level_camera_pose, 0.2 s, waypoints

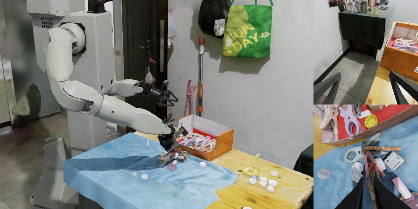R 69 828 1620, 16 79 59, 52 44 -73, 18. L 104 734 2049, 89 32 -31, -33 1 -94, 90. Camera 889, 0 34 94, 100 0 0
R517707655516579559552544427018 L526684762589532469467501406090

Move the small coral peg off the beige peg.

R517708655517579559552544427000 L526683762589532469467501406089
